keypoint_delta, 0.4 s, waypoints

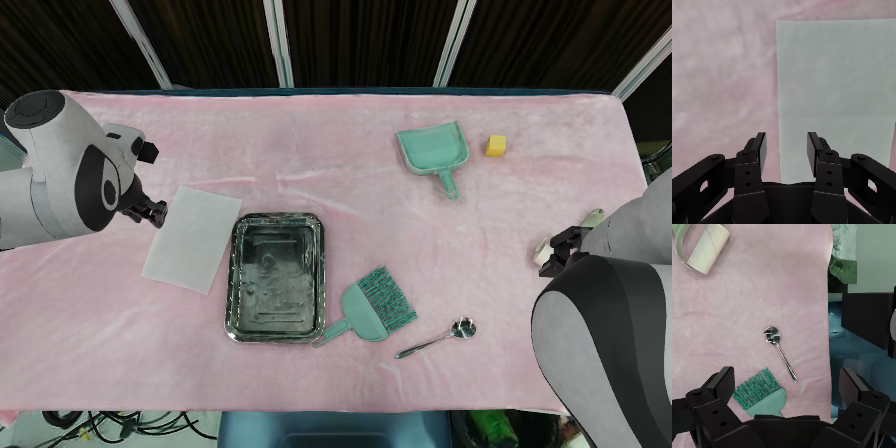R 260 533 113, 0 100 -4, -8 -4 -100, 85. L -364 748 333, 0 100 1, 96 1 -27, 35. Camera 833, -1 92 39, 100 1 0

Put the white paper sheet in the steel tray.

L498529508505500499496500498
